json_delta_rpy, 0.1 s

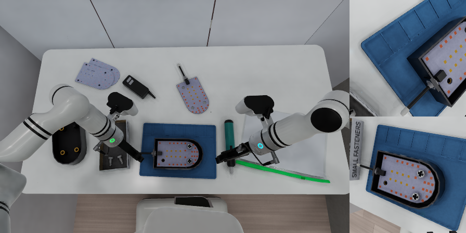R 232 -122 162, -18 46 -87, 24 -84 -49, 22. L 240 147 102, -27 -30 -92, -52 -76 40, 21. Camera 157 -2 852, 28 4 -96, 2 -100 -3

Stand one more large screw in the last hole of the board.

{"left": {"position": {"x": 0.5, "y": 7.3, "z": 0.4}, "rotation": {"roll": 3.0, "pitch": 1.1, "yaw": 2.8}, "grip": 0.33}}
